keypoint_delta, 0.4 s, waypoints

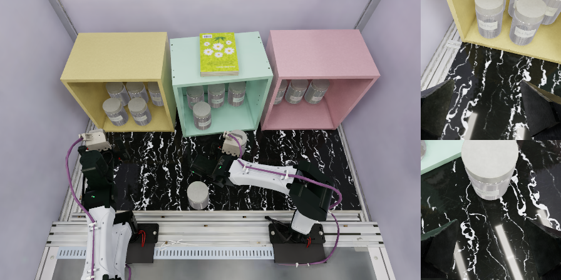R 70 857 404, 30 51 80, 94 -1 -34, 86. L -371 779 411, -24 26 93, 97 1 25, 86. Camera 974, -1 87 49, 100 1 0

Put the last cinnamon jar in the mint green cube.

R520537569489499502499503503 L500502500505501501496501499
